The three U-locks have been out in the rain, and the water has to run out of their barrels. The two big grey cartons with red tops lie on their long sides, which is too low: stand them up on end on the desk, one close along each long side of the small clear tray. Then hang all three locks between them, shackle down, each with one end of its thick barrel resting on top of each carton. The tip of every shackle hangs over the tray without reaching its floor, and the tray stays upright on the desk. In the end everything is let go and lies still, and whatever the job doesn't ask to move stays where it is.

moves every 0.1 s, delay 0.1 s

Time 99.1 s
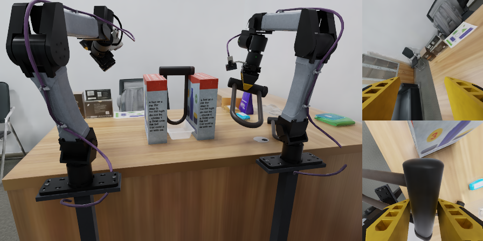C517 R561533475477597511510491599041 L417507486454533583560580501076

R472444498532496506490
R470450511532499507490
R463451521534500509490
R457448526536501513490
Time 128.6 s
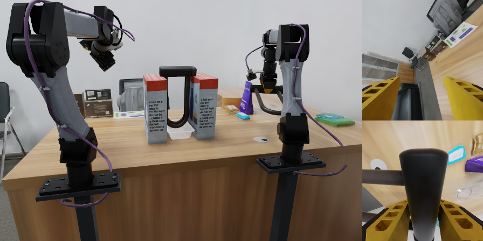C517 R597545521497599512511489599041 L417507486454533583560580501076

R456443469514497505490
R450441467516496505490
R443436464518495505490
R459447471516497505490
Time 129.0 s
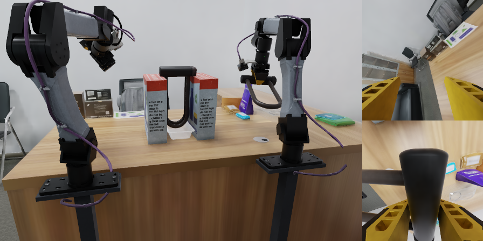C517 R582533514494598519504481598041 L417507486454533583560580501076

R463449471516498506490
R463448472518498506490
R460447475520498506490
R456444475522496508490
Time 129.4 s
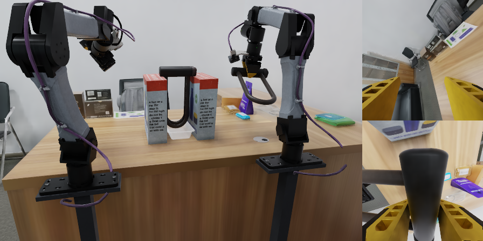C517 R572527506493597522498478597041 L417507486454533583560580501076

R462444477522498510490
R477450486520501509490
R478451488521501509490
R474451488522500510490
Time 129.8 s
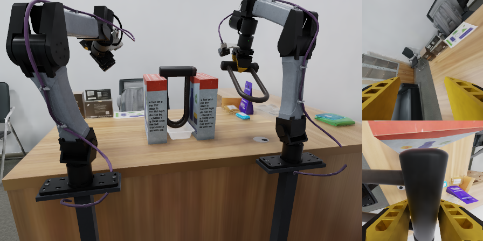C517 R560520497489596526492473596041 L417507486454533583560580501076

R466449485524498511490
R471451488522498513490
R471451488523499514490
R470452489524500514490
